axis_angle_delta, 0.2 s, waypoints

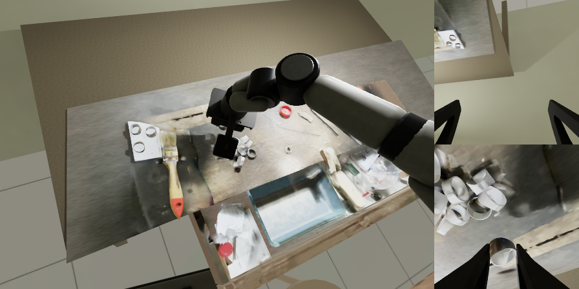R 526 -156 58, 14 -4 -99, 40 92 2, 24. L 282 244 336, 58 2 -82, 1 100 3, 89. Camera 248 45 579, 38 -29 -88, -22 -95 22

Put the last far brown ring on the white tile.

right position: -1.5 9.8 0.2; rotation: -0.02 0.02 -1.00 32.3; gripper: 1.4
left position: -0.1 -0.1 -0.2; rotation: -0.67 -0.34 0.66 0.1
